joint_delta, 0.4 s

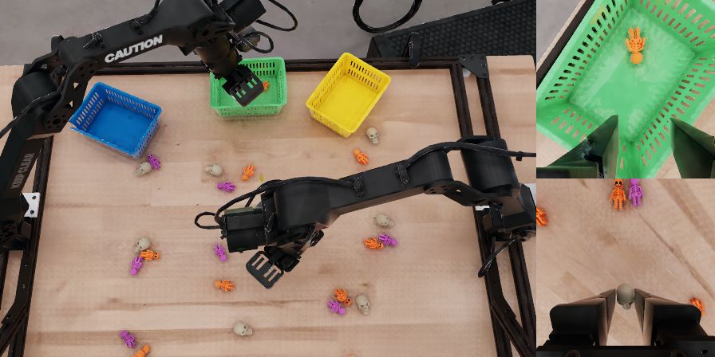R joints 7 121 94 -64 -1 51, -49 -66 70, 0 -1 -100, -71 70 -1, 20. L joints 35 133 118 -61 2 -2, 284 38 96, 11 -21 -97, -80 -60 4, 26. Camera -271 -28 1006, 36 0 -93, -2 -100 -1

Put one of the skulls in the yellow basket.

R415436511423503425480 L501385427405500657501
